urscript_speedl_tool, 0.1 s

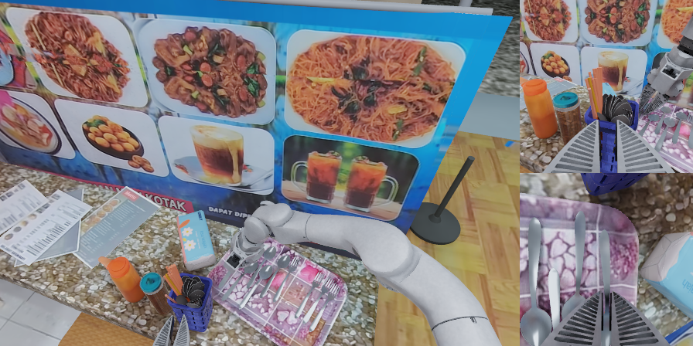R -105 983 565, -28 94 19, -78 -34 53, 10. L -229 830 313, -4 37 93, 100 -1 5, 21. Camera 1029, -2 70 71, 100 3 0

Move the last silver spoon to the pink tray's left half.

speedl(in_tool([0.003, -0.010, 0.024, 0.00, 0.00, 0.00]), a=5) # right
rq_move(255) # right
speedl(in_tool([0.000, 0.000, 0.000, 0.00, 0.00, 0.00]), a=5) # left
rq_move(209) # left
